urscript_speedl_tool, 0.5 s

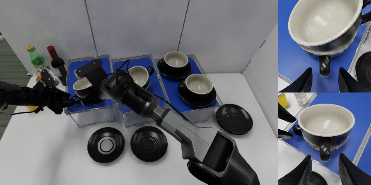R -146 482 380, -45 74 50, 75 0 67, 36. L -266 542 389, 55 72 44, 63 0 -78, 35. Camera 732, 0 79 61, 100 0 0

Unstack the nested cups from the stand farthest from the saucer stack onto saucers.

speedl(in_tool([0.000, -0.001, 0.034, -0.04, -0.01, 0.01]), a=5) # right
rq_move(164) # right
speedl(in_tool([-0.005, -0.006, 0.048, 0.01, 0.00, -0.01]), a=5) # left
rq_move(164) # left
